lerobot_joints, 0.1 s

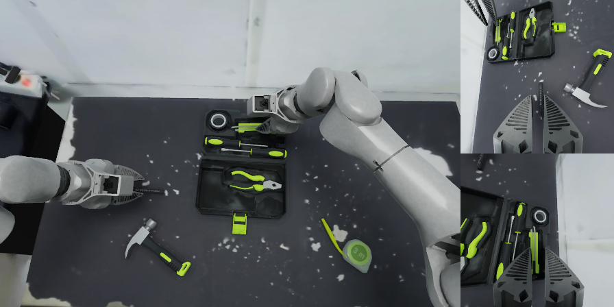R joints 2 -14 -76 -48 1 -24 58, 719 -15 70, 30 29 -91, 95 1 31, 33. L joints 1 80 82 -107 -12 16 -58, 528 302 79, 22 -27 -94, -97 6 -25, 28. Camera 330 56 808, 37 1 -93, 1 -100 -1
{"right_j1.pos": 1.7, "right_j2.pos": -14.0, "right_j3.pos": -76.4, "right_j4.pos": -48.0, "right_j5.pos": 1.0, "right_j6.pos": -24.4, "right_j7.pos": 57.6, "right_grip.pos": 27, "left_j1.pos": 1.5, "left_j2.pos": 79.8, "left_j3.pos": 81.8, "left_j4.pos": -106.9, "left_j5.pos": -11.6, "left_j6.pos": 16.0, "left_j7.pos": -58.4, "left_grip.pos": 23}

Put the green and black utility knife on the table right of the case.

{"right_j1.pos": 1.5, "right_j2.pos": -12.8, "right_j3.pos": -76.8, "right_j4.pos": -45.7, "right_j5.pos": 0.6, "right_j6.pos": -23.1, "right_j7.pos": 57.0, "right_grip.pos": 28, "left_j1.pos": 1.2, "left_j2.pos": 80.2, "left_j3.pos": 81.6, "left_j4.pos": -107.6, "left_j5.pos": -11.4, "left_j6.pos": 16.4, "left_j7.pos": -58.7, "left_grip.pos": 25}
